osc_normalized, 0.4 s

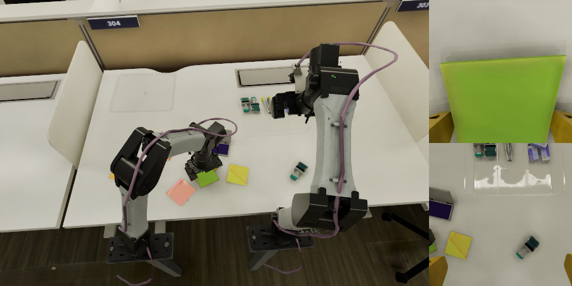R 282 -273 319, 48 0 -88, 0 -100 1, 94. L 253 8 14, -1 2 -100, 43 -90 -2, 74. Camera -166 -19 870, 54 -2 -84, -7 -100 -2

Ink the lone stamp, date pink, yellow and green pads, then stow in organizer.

[-0.013, -0.149, -0.279, -0.024, -0.160, -0.414, -0.87, -0.046, 0.055, 0.153, 0.034, 0.044, 0.024, -0.87]
